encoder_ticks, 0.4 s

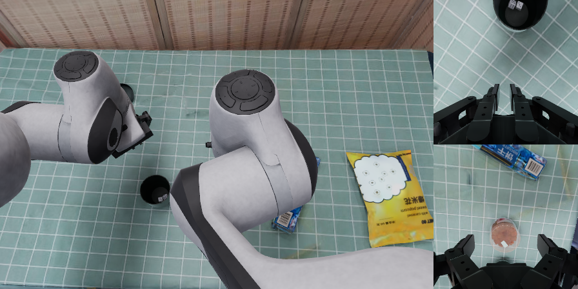R joints 12 -21 19 -153 10 133 65, 335 -46 203, 0 0 -100, -100 -6 0, 85. L joints -20 2 14 -148 -1 151 95, 446 205 109, 2 -1 -100, -58 81 -2, 16. Camera 141 -27 850, 37 3 -93, 2 -100 -3
2189,1812,2267,302,2157,3563,2792,85,1819,2067,2212,360,2031,3767,3128,16

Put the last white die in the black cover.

2189,1812,2267,302,2157,3563,2792,85,1851,2161,2219,487,1996,3718,3240,21
